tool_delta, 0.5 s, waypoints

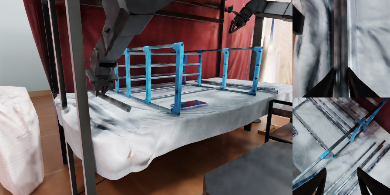R 533 -155 1149, -57 82 8, 15 1 99, 54. L -185 135 671, -29 86 42, 83 0 56, 23. Camera 210, 0 22 97, 100 1 0

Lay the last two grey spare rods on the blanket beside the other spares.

R608370574531500455501 L592551344491502513478
